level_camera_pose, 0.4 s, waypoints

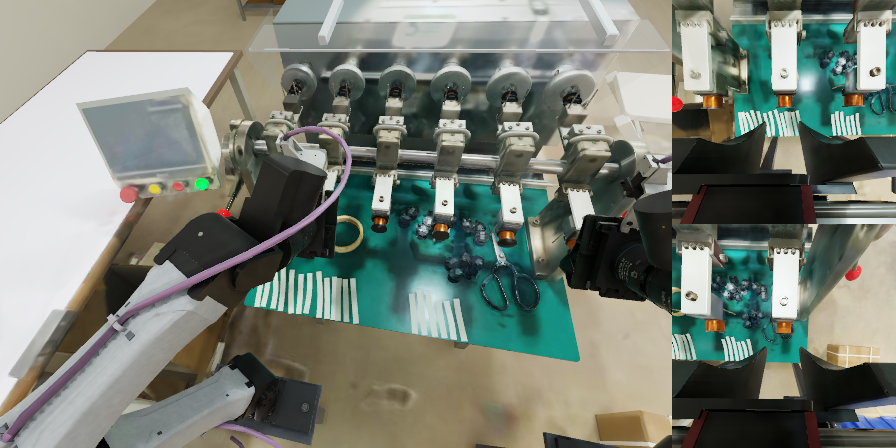R 332 448 206, 13 67 73, 99 0 -17, 51. L -80 446 284, 15 67 73, 98 0 -20, 51. Camera 680, -8 83 56, 100 10 0
R583612301513567573599500483051 L480612321515567573598500480051

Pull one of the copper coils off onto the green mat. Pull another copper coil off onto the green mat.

R584615309514566574598499482050 L483614329515565574598500481050
